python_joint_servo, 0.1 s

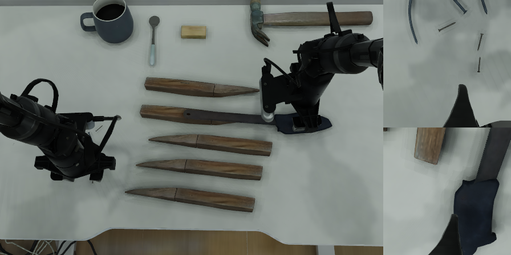R joints 15 136 -76 -1 31 -81, 385 -191 51, 3 2 -100, 99 13 3, 69. L joints -14 118 -39 8 14 -22, 248 238 56, 0 1 -100, -1 -100 -1, 49. Camera -5 0 842, 41 3 -91, 0 -100 -3
right.servo_j([0.256, 2.378, -1.328, -0.009, 0.546, -1.416])
right.gripper.move(0.069)
left.servo_j([-0.242, 2.063, -0.683, 0.131, 0.245, -0.392])
left.gripper.move(0.049)

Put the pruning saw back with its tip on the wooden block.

right.servo_j([0.256, 2.307, -1.312, -0.008, 0.629, -1.417])
right.gripper.move(0.070)
